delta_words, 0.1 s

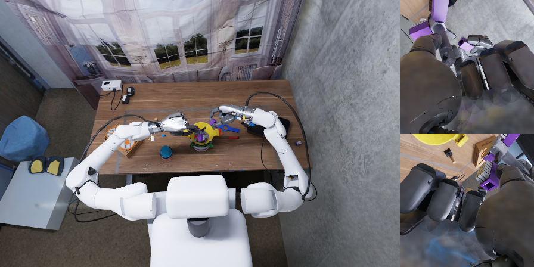R 55 973 563, -64 68 -35, 41 -7 -91, 18, tips -47 -153 229, -47 -180 231, -17 -148 130, 6 -146 128, 25 -145 122. L -40 988 526, 58 73 36, 65 -68 34, 16, tips -75 153 217, -77 178 218, -37 148 124, -17 150 123, 3 155 118. Camera 1335, -1 89 46, 100 1 0

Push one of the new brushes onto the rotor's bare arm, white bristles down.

R left 4 up 2 away 1 tipleft 1 close 18i500500500r500500500 L right 0 tipaway 0 close 16t500500500i500500500m500500500r500500500
